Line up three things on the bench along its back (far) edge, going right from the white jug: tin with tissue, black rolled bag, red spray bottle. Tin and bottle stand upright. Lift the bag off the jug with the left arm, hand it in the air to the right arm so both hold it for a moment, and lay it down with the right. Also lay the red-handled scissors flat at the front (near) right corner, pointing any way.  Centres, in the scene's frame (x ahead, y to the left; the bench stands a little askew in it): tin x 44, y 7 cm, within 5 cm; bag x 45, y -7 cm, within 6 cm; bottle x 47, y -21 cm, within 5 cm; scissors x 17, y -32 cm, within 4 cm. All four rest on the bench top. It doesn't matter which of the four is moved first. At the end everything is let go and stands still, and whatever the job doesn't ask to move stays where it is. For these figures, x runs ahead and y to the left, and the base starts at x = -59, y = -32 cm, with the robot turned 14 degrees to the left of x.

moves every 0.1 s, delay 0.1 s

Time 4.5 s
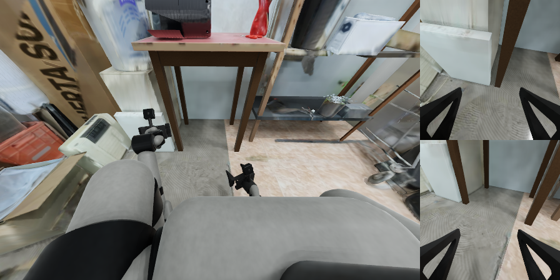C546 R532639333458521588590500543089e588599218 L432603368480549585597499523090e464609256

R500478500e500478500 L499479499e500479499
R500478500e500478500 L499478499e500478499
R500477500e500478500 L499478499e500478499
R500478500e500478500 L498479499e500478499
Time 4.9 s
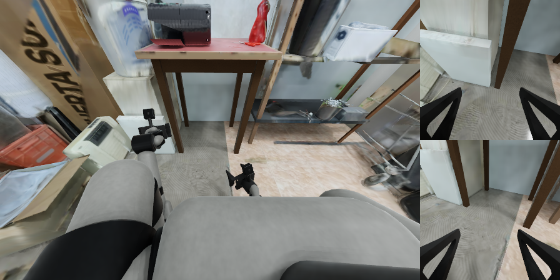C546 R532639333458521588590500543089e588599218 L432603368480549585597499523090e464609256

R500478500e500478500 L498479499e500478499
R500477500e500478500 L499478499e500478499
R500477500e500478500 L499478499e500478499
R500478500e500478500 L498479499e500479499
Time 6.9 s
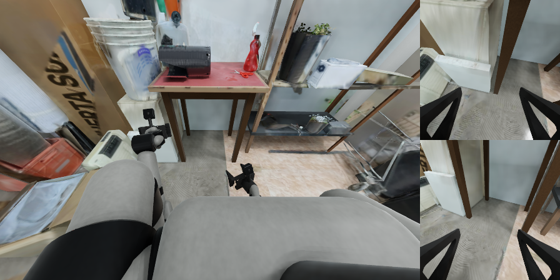C546 R532639333458521588590500544089e588599218 L432603368480549585597499523090e464609256

R500477500e499479500 L499479499e500478499
R500477500e499479500 L499479499e500479499
R500477500e499478500 L499479499e500478499
R500478500e499478500 L499478499e500478499
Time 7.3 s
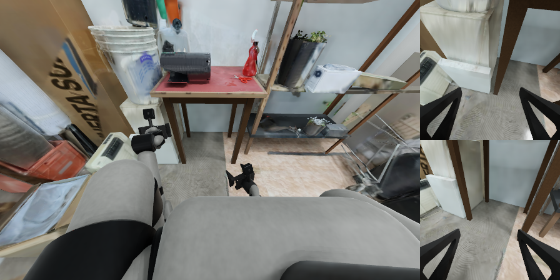C546 R532639333458521588590500544089e588599218 L432603368480549585597499523090e464609256

R500478500e499478500 L499478500e500478499
R500478500e499479500 L499478500e500478499
R500478500e499479500 L499479499e500479499
R500478500e500479500 L499478499e500479499
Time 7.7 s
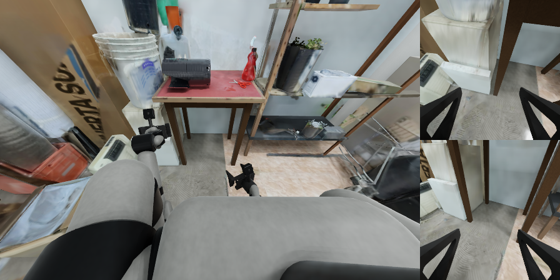C546 R532639333458521588590500544089e588599218 L432603368480549585597499523090e464609256

R500477500e500478500 L499479499e500478499
R500477500e499478500 L499478499e500478499
R500477500e499478500 L498478500e500478499
R500477500e499479500 L499478500e500478499
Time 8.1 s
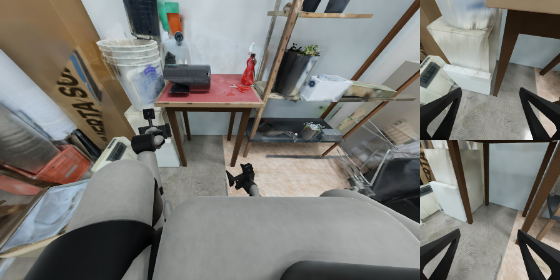C546 R532639333458521588590500543089e588599218 L432603368480549585597499523090e464609256

R500477501e499479500 L499478499e500479499
R500477500e499479500 L499478499e500479499
R500478500e499478500 L499478500e500478499
R500478500e499478500 L498478499e500478499
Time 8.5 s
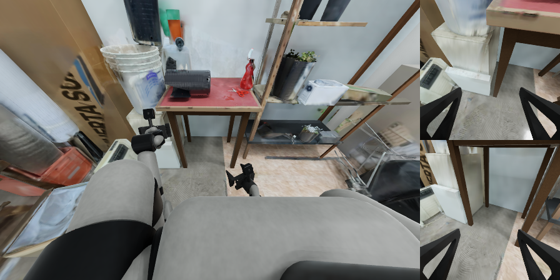C546 R532639333458521588590500543089e588599218 L432603368480549585597499523090e464609256

R500477500e499478500 L499478499e500478499
R500478500e500479500 L499479499e500479499
R500478500e499479500 L499479500e500479499
R500477500e499478500 L499478500e500478499
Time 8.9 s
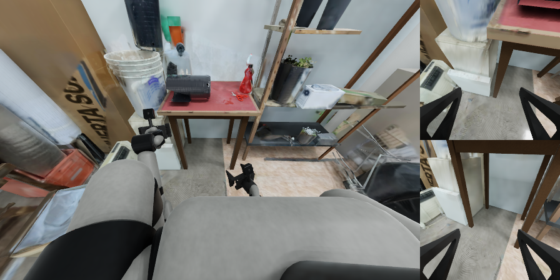C546 R532639333458521588590500543089e588599218 L432603368480549585597499523090e464609256

R500477500e499478500 L499478500e500478499
R500477500e499478500 L499478499e500478499
R500477500e499479500 L499478500e500479499
R500478500e500479500 L499479500e500479499
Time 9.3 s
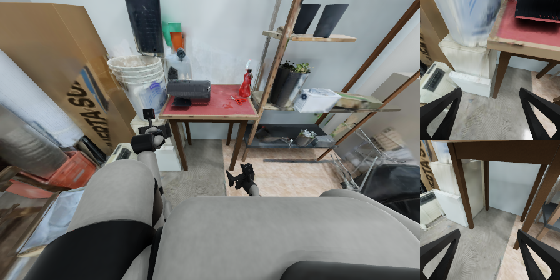C546 R532639333458521588590500543089e588600218 L432603368480549585597499523090e464610256

R500484500e500485500 L499485499e500485499
R500491501e499491500 L499491499e500491499
R500496501e499496500 L499496499e500496499
Re500498500 Le500498499
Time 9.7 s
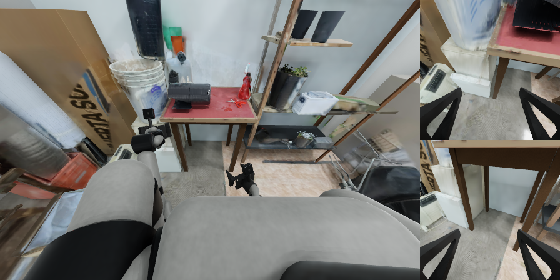C546 R532639333457521588590500543089e588599218 L432603368480549585597499523090e464609256

Re500498500 Le500498499
Re500498500 Le500498499
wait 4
R500492500e500492500 L499492500e501492500
R500485500e500485500 L499485500e501485500
R500480500e500480500 L500480500e501480500
R500478500e500478500 L501479501e501479500
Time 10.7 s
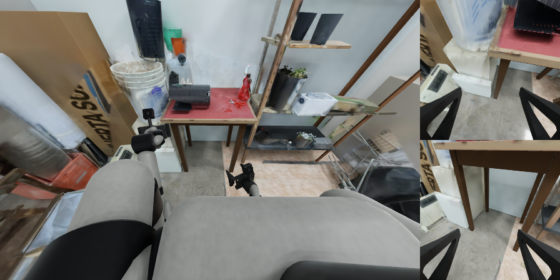C546 R532639333458521588590500543089e588599218 L432603368479549585597500524090e464609256

R500478500e500478500 L501479501e501478500
R500478500e500478500 L501478501e501478500
R500478500e500478500 L501478501e501478500
R500478500e500478500 L501479501e501479500
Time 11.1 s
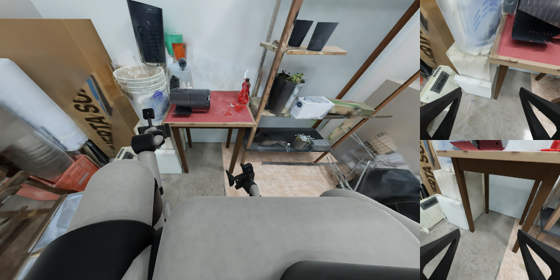C546 R532639333457521588590500544089e588599218 L432603368479549585597501524090e464609256

R500478500e500478500 L501479501e501479500
R500478500e500478500 L502479501e501479500
R501478500e500478500 L501478500e500478499
R500478500e500478500 L501478500e500478499
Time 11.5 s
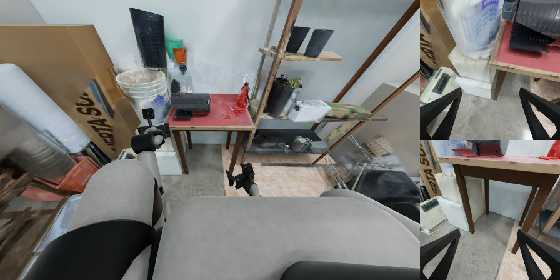C546 R532639333458521588590500543089e588599218 L432603368479549585597500524090e464609256

R500478500e500478500 L501479500e500478499
R500478500e500478500 L501479500e500478499
R500478500e500478500 L501479500e500478499
R500478500e500478500 L501479500e500478499
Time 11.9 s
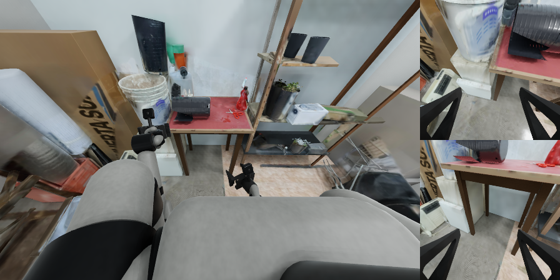C546 R532639333458521588590500543089e588599218 L432603368479549585597500524090e464609256

R500478500e500478500 L501479500e500478499
R500478500e500478500 L501479500e500479499
R500478500e500478500 L501479500e500479499
R499478500e500478500 L501479500e500479499
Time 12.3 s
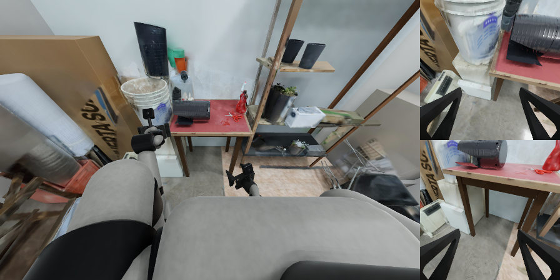C546 R532639333458521588590500543089e588599218 L432603368479549585597500524090e464609256

R499478500e500478500 L501479500e500478499
R500478500e500478500 L501479500e500478499
R500479499e500478500 L501479500e500478499
R500479500e500478500 L501479500e500478500
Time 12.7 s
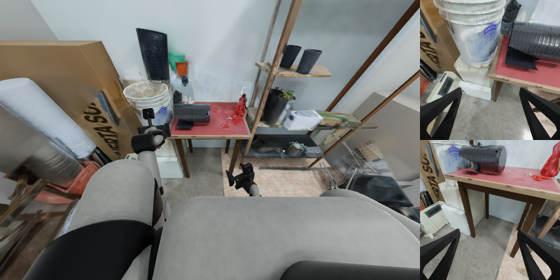C546 R532639333458521588590500543089e588599218 L432603368479549585597500524090e464609256

R501478500e500478500 L501479500e500478499
R500479500e500478500 L501479500e500478500
R500479500e500478500 L501479500e500478500
R500478500e500478500 L501479500e500478500
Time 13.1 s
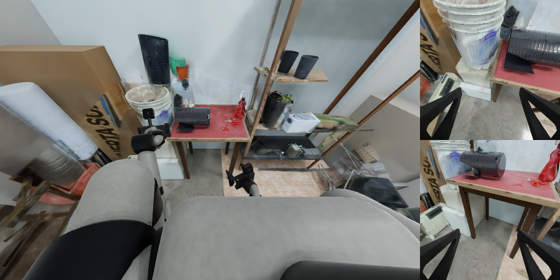C546 R532639333458521588590500543089e588599218 L432603368479549585597500524090e464609256

R500478500e500478500 L500478501e500478500
R500478500e500478500 L501478501e500478500
R500479500e500478500 L501478500e500478499
R500479500e500478500 L500478500e500479499
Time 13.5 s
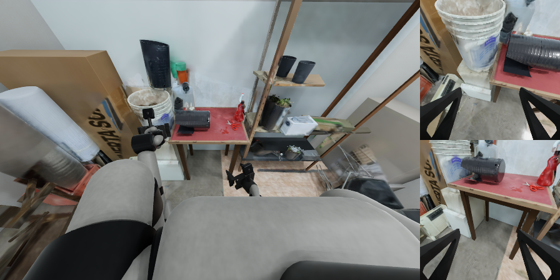C546 R532639333458521588590500543089e588599218 L432603368479549585597500524090e464609256

R500479499e501478500 L500479500e500479499
R500478499e501478500 L501478500e500479499
R500478500e500478500 L501478500e500478499
R500478500e500478500 L501478500e500478499
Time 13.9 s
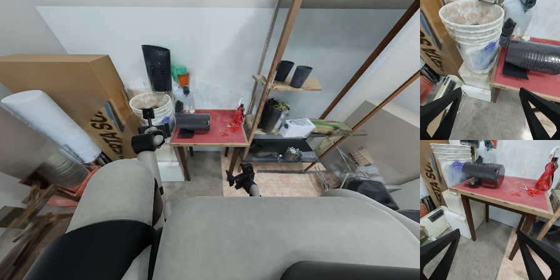C546 R532639333458521588590500544089e588599218 L432603368479549585597500524090e464609256

R500478500e500478500 L501478500e500478499
R500478500e500478500 L501478501e500478500
R500483500e500483500 L501484500e500483500
R500490500e500490500 L500490500e500490499
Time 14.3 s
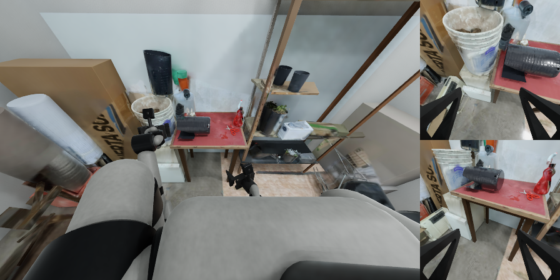C546 R532638333457521588590500544089e588600218 L432603368479549585597500524090e464610256

R500497500e500495500 L501496500e500495499
Re500497500 L501498500e500497499
Re500497500 L501498500e500497499
Re500497500 Le500497499
hold
L500498500
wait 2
